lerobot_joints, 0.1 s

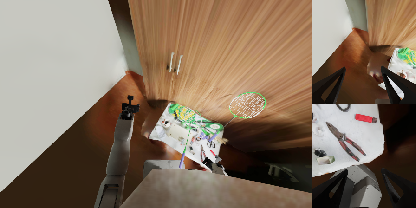R joints 26 -6 -13 66 -42 -29 -17, 143 -407 103, 12 -13 -98, -70 -71 1, 89. L joints -7 9 0 -97 0 41 -1, 585 291 470, 76 9 -64, -1 -99 -15, 89. Torso joints -100. Base. Camera 163 62 1208, 50 3 -86, 1 -100 -3
{"right_j1.pos": 26.4, "right_j2.pos": -6.2, "right_j3.pos": -13.2, "right_j4.pos": 65.9, "right_j5.pos": -42.3, "right_j6.pos": -29.1, "right_j7.pos": -17.3, "right_grip.pos": 99, "left_j1.pos": -6.8, "left_j2.pos": 8.7, "left_j3.pos": 0.0, "left_j4.pos": -97.2, "left_j5.pos": 0.4, "left_j6.pos": 41.0, "left_j7.pos": -0.6, "left_grip.pos": 99, "t1.pos": -100.0, "forward.pos": 0.0, "left.pos": 0.0, "turn_left.pos": 0.0}

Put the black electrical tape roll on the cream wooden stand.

{"right_j1.pos": 26.4, "right_j2.pos": -6.2, "right_j3.pos": -13.2, "right_j4.pos": 65.9, "right_j5.pos": -42.3, "right_j6.pos": -29.1, "right_j7.pos": -17.3, "right_grip.pos": 99, "left_j1.pos": -6.8, "left_j2.pos": 8.7, "left_j3.pos": 0.0, "left_j4.pos": -97.2, "left_j5.pos": 0.4, "left_j6.pos": 41.0, "left_j7.pos": -0.6, "left_grip.pos": 99, "t1.pos": -100.0, "forward.pos": 10.0, "left.pos": -1.4, "turn_left.pos": 0.8}
